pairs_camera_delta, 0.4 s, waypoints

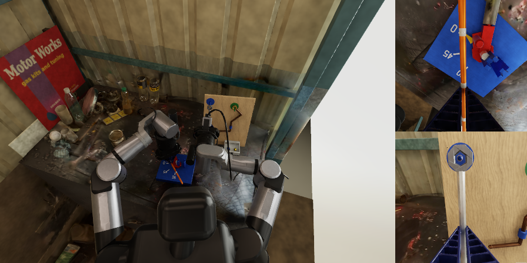R 59 -46 1099, 11 -62 78, 99 8 -7, 9. L -135 153 1043, 0 63 78, 87 -37 31, 7. Camera 1040, 0 -63 -78

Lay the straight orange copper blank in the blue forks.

R: position x=+1 y=-6 z=+8 rotation rx=+0.0 ry=+0.2 rz=+0.2 grip=-9 | L: position x=+0 y=+0 z=+0 rotation rx=+0.1 ry=+0.0 rz=+0.0 grip=-7
